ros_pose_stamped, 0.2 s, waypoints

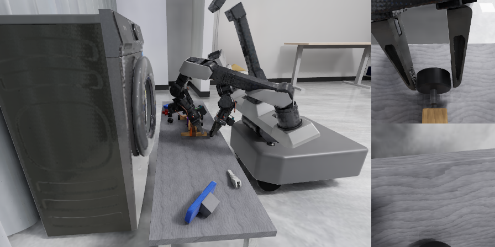R 195 89 328, 51 13 -85, 7 98 19, 33. L 247 86 339, -48 7 -87, 9 100 3, 17. Camera 451 1023 770, -12 -92 -37, -99 13 -1
right_pose: {position: {x: 0.1945, y: 0.0889, z: 0.3275}, orientation: {x: 0.057, y: 0.960, z: 0.085, w: 0.262}}
right_gripper: {position: 0.0328}
left_pose: {position: {x: 0.2466, y: 0.0859, z: 0.3391}, orientation: {x: -0.041, y: -0.967, z: -0.024, w: 0.249}}
left_gripper: {position: 0.0171}

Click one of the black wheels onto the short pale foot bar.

right_pose: {position: {x: 0.2011, y: 0.0885, z: 0.3286}, orientation: {x: 0.058, y: 0.959, z: 0.087, w: 0.262}}
right_gripper: {position: 0.0000}
left_pose: {position: {x: 0.2468, y: 0.0862, z: 0.3399}, orientation: {x: -0.040, y: -0.967, z: -0.022, w: 0.250}}
left_gripper: {position: 0.0000}
